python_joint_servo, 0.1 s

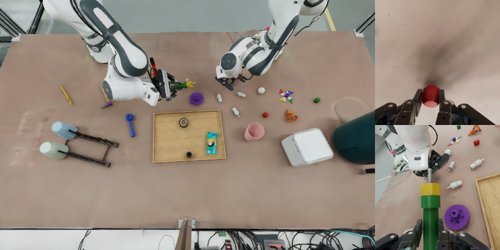R joints 16 18 23 -122 65 126 -96, 348 -31 172, -41 70 -59, 89 15 -44, 24. L joints -12 14 -34 -148 8 129 -11, 183 313 25, -40 36 -84, -68 -73 1, 26. Camera 829 28 933, -34 -2 -94, 0 100 -2
right.servo_j([0.273, 0.313, 0.402, -2.136, 1.129, 2.199, -1.673])
right.gripper.move(0.024)
left.servo_j([-0.217, 0.250, -0.588, -2.585, 0.141, 2.244, -0.187])
left.gripper.move(0.026)

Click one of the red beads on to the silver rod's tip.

right.servo_j([0.277, 0.378, 0.393, -2.090, 1.100, 2.194, -1.707])
right.gripper.move(0.000)
left.servo_j([-0.151, 0.107, -0.628, -2.568, -0.046, 2.153, -0.020])
left.gripper.move(0.000)
